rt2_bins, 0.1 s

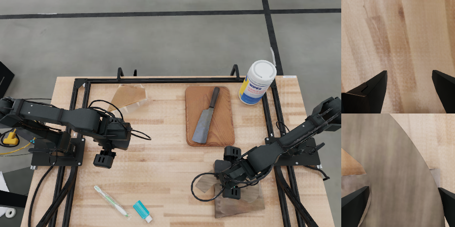R -113 -187 84, 5 31 -95, 99 -14 1, 72. L -22 228 139, -3 -12 -99, -98 19 1, 47. Camera -298 1 1024, 43 2 -90, 0 -100 -2

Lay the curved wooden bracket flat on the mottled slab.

0 126 122 125 128 128 129 154 128 128 128 128 128 128 102
